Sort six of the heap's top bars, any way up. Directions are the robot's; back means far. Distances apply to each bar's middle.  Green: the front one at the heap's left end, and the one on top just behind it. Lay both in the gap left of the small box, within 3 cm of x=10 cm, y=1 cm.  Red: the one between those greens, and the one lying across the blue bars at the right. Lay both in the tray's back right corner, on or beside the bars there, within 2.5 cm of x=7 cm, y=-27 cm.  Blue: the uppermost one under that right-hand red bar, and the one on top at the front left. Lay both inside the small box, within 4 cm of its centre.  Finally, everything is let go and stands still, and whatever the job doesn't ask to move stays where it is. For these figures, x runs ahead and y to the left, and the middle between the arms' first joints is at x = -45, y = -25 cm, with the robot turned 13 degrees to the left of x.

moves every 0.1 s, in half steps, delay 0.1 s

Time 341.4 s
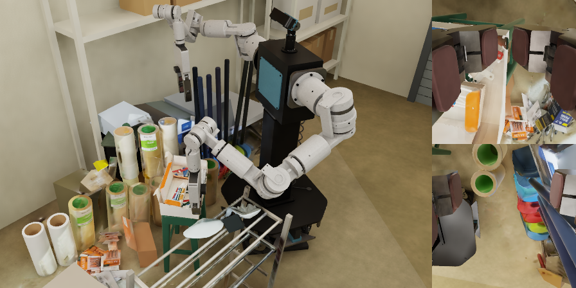C534 R457757741504600499469503595101e462696806 L478816580502597524493524403030e547739529

hold
hold
L500500500500500500508
hold
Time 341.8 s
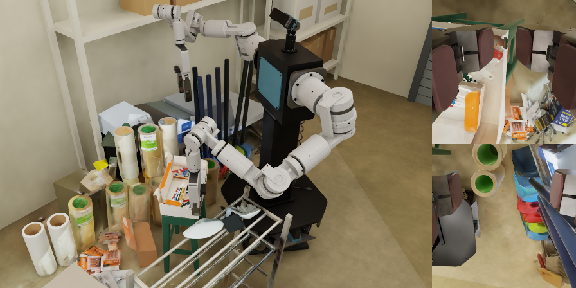C534 R457757741504600499469503595101e462696806 L478816579502597524493524403033e547739529

hold
L500500500500500500507
hold
hold
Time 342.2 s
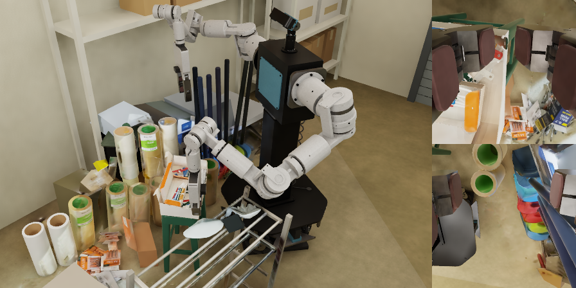C534 R457757741504600499469503595101e462696806 L478816579502597524493524403029e547739529

L500500500500500500507
hold
hold
L500500500500500500507
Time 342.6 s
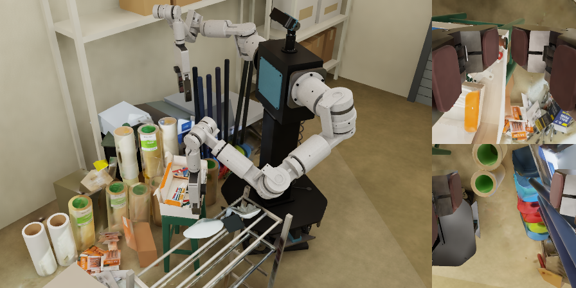C534 R457757741504600499469503595101e462696806 L478816579502597524493524403029e547739529

hold
hold
L500500500500500500507
hold
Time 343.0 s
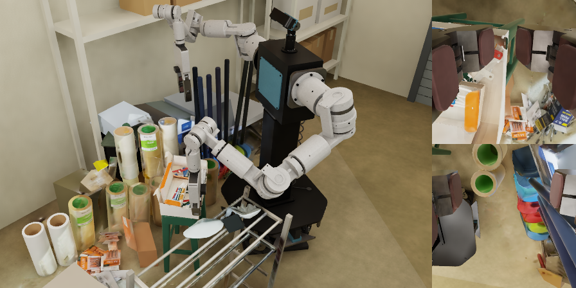C534 R457757741504600499469503595101e462696806 L478816579502597524493524403033e547739529

hold
L500500500500500500508
hold
hold
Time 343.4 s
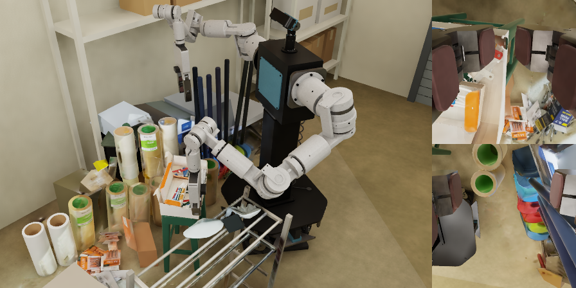C534 R457757741504600499469503595101e462696806 L478816579502597524493524403029e547739529

L500500500500500500507
hold
hold
L500500500500500500507
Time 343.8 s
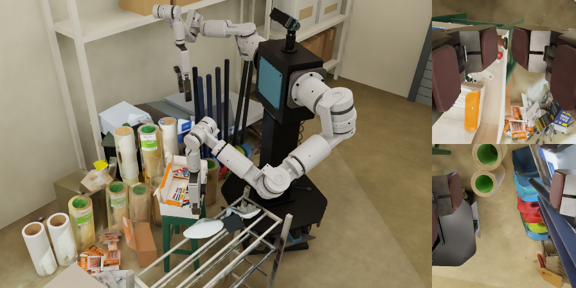C534 R457757741504600499469503595101e462696806 L478816579502597524493524403030e547739529

hold
hold
L500500500500500500507
hold
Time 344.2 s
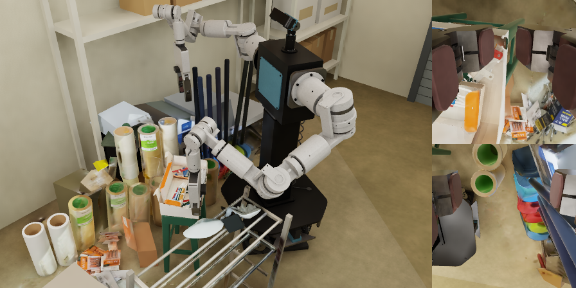C534 R457757741504600499469503595101e462696806 L478816579502597524493524403033e547739529

hold
L500500500500500500507
hold
hold
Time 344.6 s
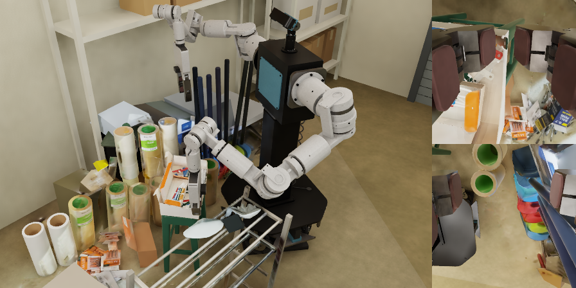C534 R457757741504600499469503595101e462696806 L478816579502597524493524403028e547739529

L500500500500500500507
hold
hold
L500500500500500500507
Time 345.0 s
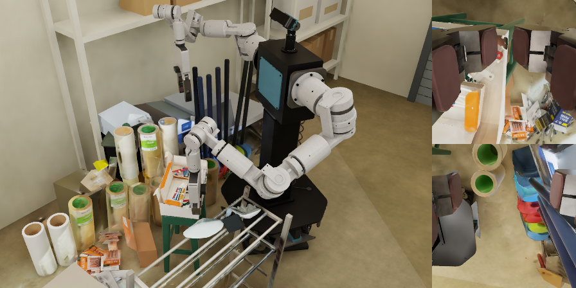C534 R457757741504600499469503595101e462696806 L478816579502597524493524403030e547739529

hold
hold
L500500500500500500505
hold
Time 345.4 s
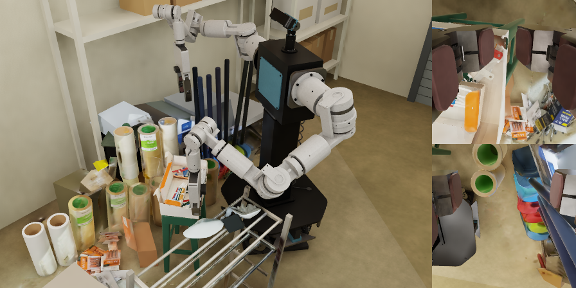C534 R457757741504600499469503595101e462696806 L478816579502597524493524403031e547739529

hold
L500500500500500500505
hold
hold
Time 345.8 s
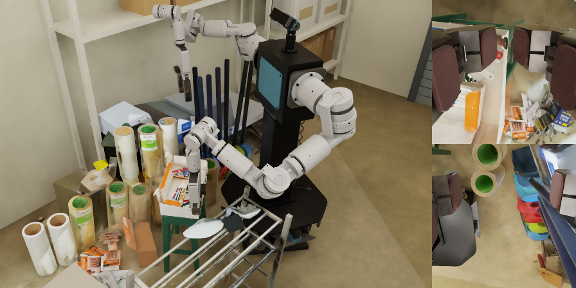C534 R457757741504600499469503595101e462696806 L478816579502597524493524403029e547739529

L500500500500500500505
hold
hold
L500500500500500500505
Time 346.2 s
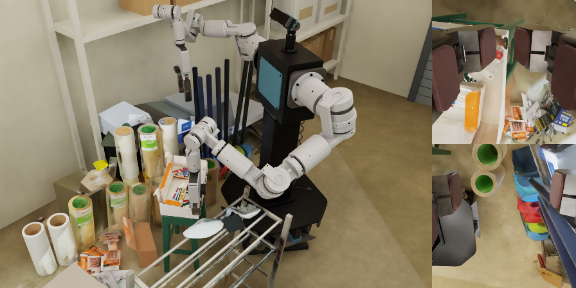C534 R457757741504600499469503595101e462696806 L478816579502597524493524403032e547739529

hold
hold
hold
hold
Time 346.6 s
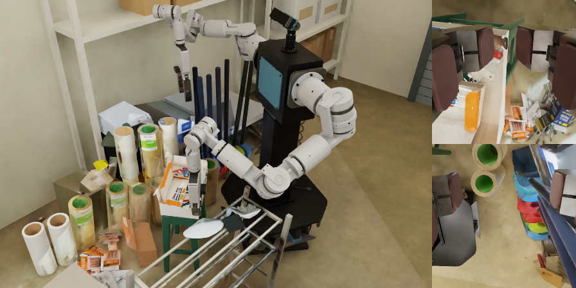C534 R457757741504600499469503595101e462696806 L478816579502597524493524403030e547739529

L500500500500500500505
hold
hold
L500500500500500500506
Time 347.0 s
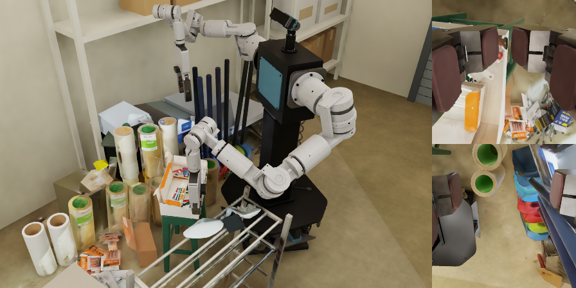C534 R457757741504600499469503595101e462696806 L478816579502597524493524403030e547739529

hold
hold
L500500500500500500507
hold
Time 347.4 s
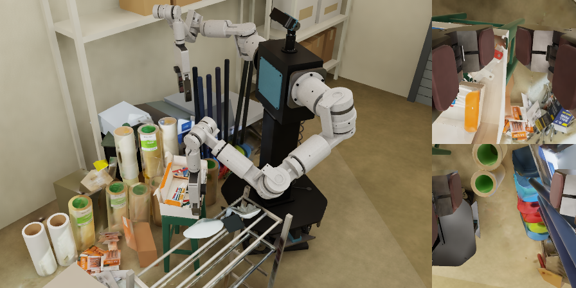C534 R457757741504600499469503595101e462696806 L478816579502597524493524403034e547739529

hold
L499500498500500500507
hold
hold
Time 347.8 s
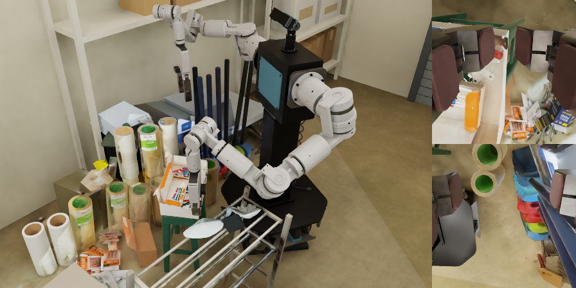C534 R457757741504600499469503595101e462696806 L478816579502597524493524403029e547739529

L500500500500500500507
hold
hold
L500500500500500500507
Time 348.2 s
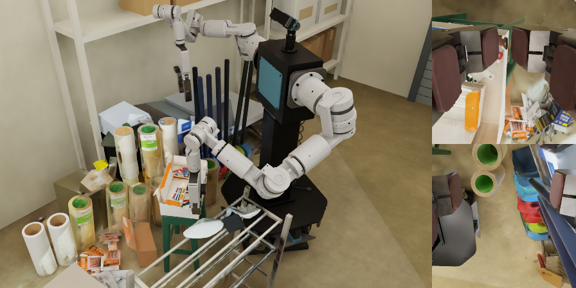C534 R457757741504600499469503595101e462696806 L478816579502597524493524403029e547739529

hold
hold
L499496498500500500508
L500492496
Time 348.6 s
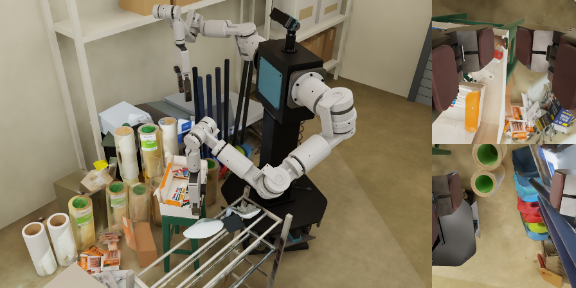C534 R457757741504600499469503595101e462696806 L478816579502597524493524403032e547739529

L498496496
L499500498500500500506
hold
hold
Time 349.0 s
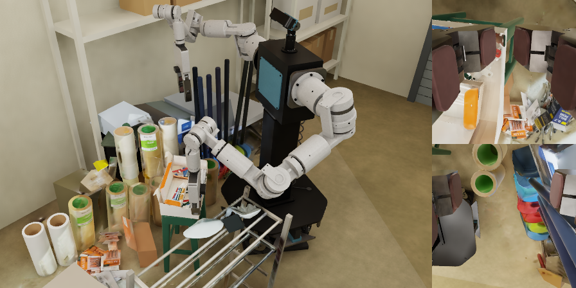C534 R457757741504600499469503595101e462696806 L478815579502597524493524403029e547738529

L500500500500500500507
hold
hold
L501500502500500500505
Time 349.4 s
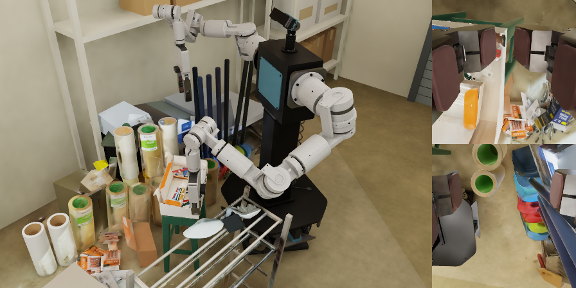C534 R457757741504600499469503595101e462696806 L478815579502597524493524403032e547738529

hold
hold
hold
hold
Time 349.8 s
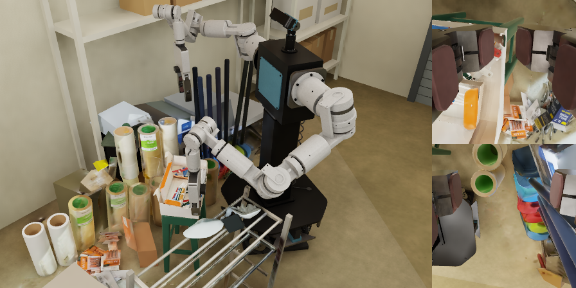C534 R457757741504600499469503595101e462696806 L478815579502597524493524403030e547738529

hold
hold
hold
L500500500500500500505
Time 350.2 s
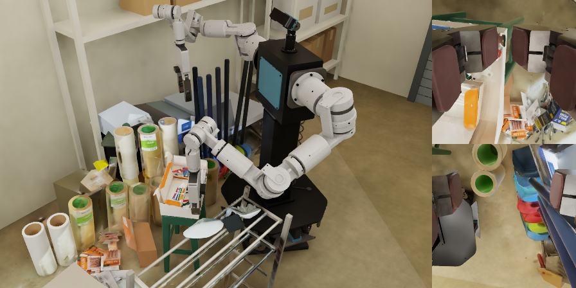C534 R457757741504600499469503595101e462696806 L478815579502597524493524403029e547738529

hold
hold
L500500500500500500506
hold
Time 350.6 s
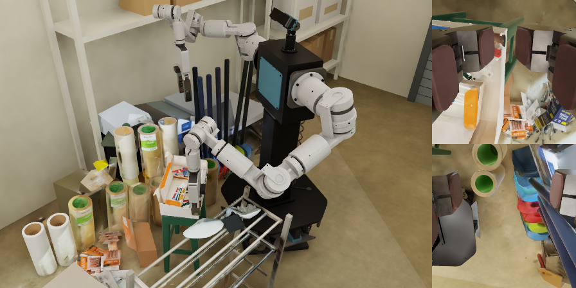C534 R457757741504600499469503595101e462696806 L478815579502597524493524403034e547738529

hold
L500500500500500500506
hold
hold
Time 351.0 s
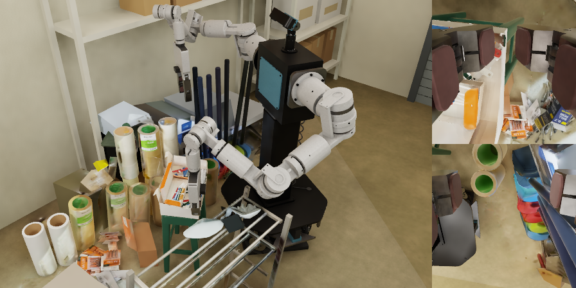C534 R457757741504600499469503595101e462696806 L478815579502597524493524403029e547738529

L500500500500500500488
L499500498500500500481
hold
L500500500500500500505
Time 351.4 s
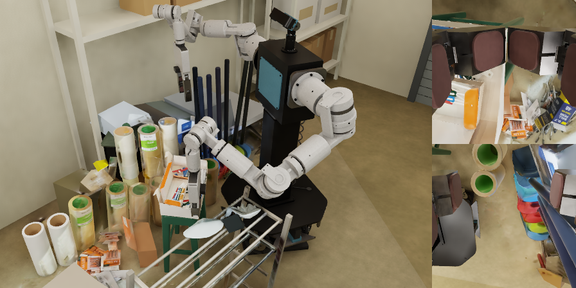C534 R457757741504600499469503595101e462696806 L478815579502597524493524403009e547738529

hold
hold
L500500500500500500506
hold
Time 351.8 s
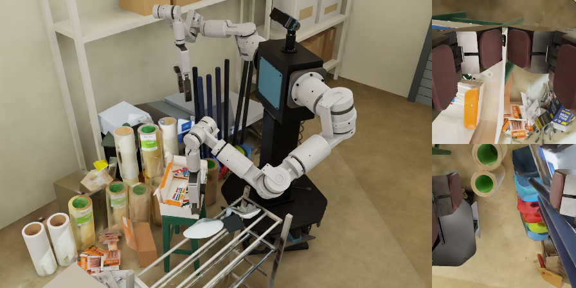C534 R457757741504600499469503595101e462696806 L478815579502597524493524403013e547738529

hold
hold
hold
hold
